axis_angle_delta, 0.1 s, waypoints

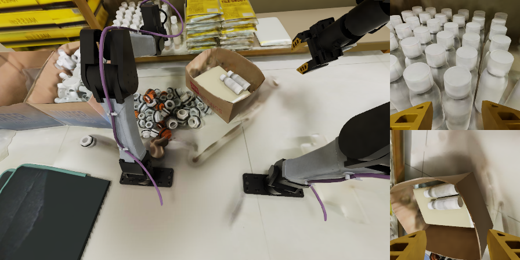R 337 -257 184, 42 19 -89, -81 -35 -46, 50. L 616 276 121, 90 35 -27, 36 -93 0, 39. Camera -70 14 482, 45 8 -89, 7 -100 -5

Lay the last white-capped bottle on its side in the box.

right position: 0.0 0.0 0.0; rotation: -0.46 0.57 0.68 0.1; gripper: 5.0
left position: 1.6 0.5 -0.6; rotation: -0.04 0.29 -0.95 0.8; gripper: 4.0
